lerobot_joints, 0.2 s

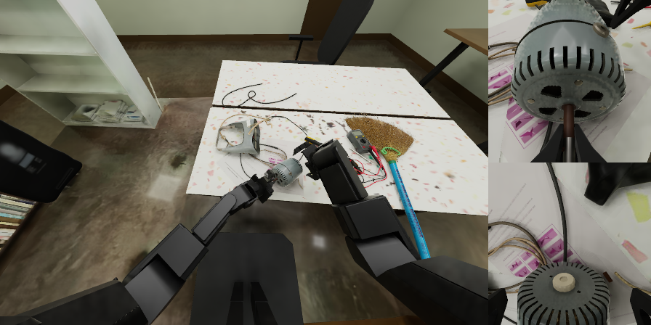R joints -16 16 18 -91 -47 -71 69, 531 -222 80, 26 21 -94, -76 -55 -34, 99. L joints 3 -4 -37 80 2 -18 -16, 457 -93 49, 52 -73 -45, -82 -58 0, 8. Torso joints 40. Base. Camera 216 29 620, 51 0 -86, 1 -100 1
{"right_j1.pos": -15.7, "right_j2.pos": 15.6, "right_j3.pos": 17.5, "right_j4.pos": -91.4, "right_j5.pos": -46.9, "right_j6.pos": -70.6, "right_j7.pos": 68.7, "right_grip.pos": 99, "left_j1.pos": 2.8, "left_j2.pos": -4.5, "left_j3.pos": -37.1, "left_j4.pos": 80.1, "left_j5.pos": 1.9, "left_j6.pos": -18.3, "left_j7.pos": -15.7, "left_grip.pos": 8, "t1.pos": 40.0, "forward.pos": 0.0, "left.pos": 0.0, "turn_left.pos": 0.0}

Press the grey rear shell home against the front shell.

{"right_j1.pos": -15.7, "right_j2.pos": 15.6, "right_j3.pos": 17.5, "right_j4.pos": -91.4, "right_j5.pos": -46.9, "right_j6.pos": -69.7, "right_j7.pos": 67.1, "right_grip.pos": 100, "left_j1.pos": 2.8, "left_j2.pos": -4.5, "left_j3.pos": -37.1, "left_j4.pos": 80.1, "left_j5.pos": 1.9, "left_j6.pos": -18.3, "left_j7.pos": -15.7, "left_grip.pos": 0, "t1.pos": 40.0, "forward.pos": 0.0, "left.pos": 0.0, "turn_left.pos": 0.0}
